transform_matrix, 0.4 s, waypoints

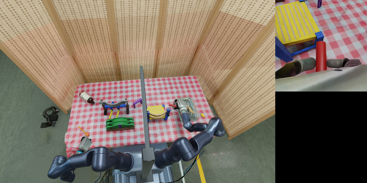R 456 -321 121, 32 63 -71, 92 -37 10, 19, tips -10 94 115, -27 111 146, -30 76 98, -43 78 82, -58 81 72. L 207 477 40, 31 39 -87, 79 -61 0, 40, tips -2 88 122, 15 120 149, 17 78 90, 32 83 76, 51 85 69. Camera -151 23 1282, 56 -2 -83, -7 -100 -2
right matrix: 0.203 0.924 0.325 0.456 0.685 -0.371 0.627 -0.321 0.700 0.095 -0.708 0.121; gripper: 0.019; thumb: -0.010 0.094 0.115; index: -0.027 0.111 0.146; middle: -0.030 0.076 0.098; ring: -0.043 0.078 0.082; little: -0.058 0.081 0.072
left matrix: 0.532 0.790 0.306 0.207 0.684 -0.614 0.394 0.477 0.499 -0.001 -0.867 0.040; gripper: 0.040; thumb: -0.002 0.088 0.122; index: 0.015 0.120 0.149; middle: 0.017 0.078 0.090; ring: 0.032 0.083 0.076; little: 0.051 0.085 0.069

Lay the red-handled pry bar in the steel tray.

right matrix: 0.443 0.764 0.469 0.418 0.543 -0.645 0.539 -0.418 0.714 0.016 -0.700 0.061; gripper: 0.000; thumb: -0.010 0.093 0.115
left matrix: 0.532 0.790 0.306 0.207 0.683 -0.614 0.396 0.477 0.500 -0.002 -0.866 0.040; gripper: 0.039; thumb: -0.002 0.089 0.122
